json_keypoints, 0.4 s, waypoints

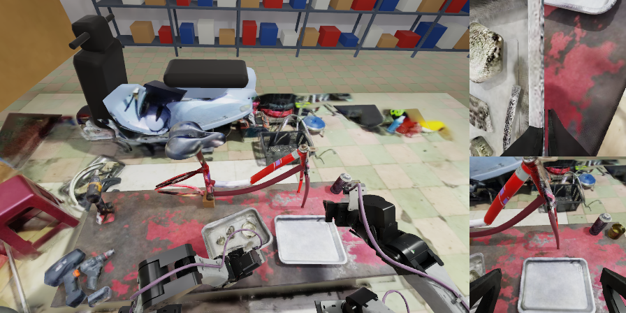R 277 -299 498, 83 -3 -56, -2 -100 3, 90. L 199 4 182, 49 -32 -81, -85 -39 -36, 2. Camera -44 80 1101, 66 -4 -75, -3 -100 3
{"right": {"points": [177.9, -295.0, 565.0, 278.0, -243.7, 496.0, 276.2, -353.3, 499.0]}, "left": {"points": [139.9, 42.8, 279.2, 189.3, 0.0, 177.9, 208.2, 8.7, 185.9]}}

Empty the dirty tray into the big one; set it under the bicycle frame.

{"right": {"points": [177.9, -295.0, 565.1, 278.0, -243.8, 496.1, 276.2, -353.3, 499.2]}, "left": {"points": [143.0, -12.6, 279.9, 176.3, -67.3, 177.9, 195.0, -63.4, 183.8]}}
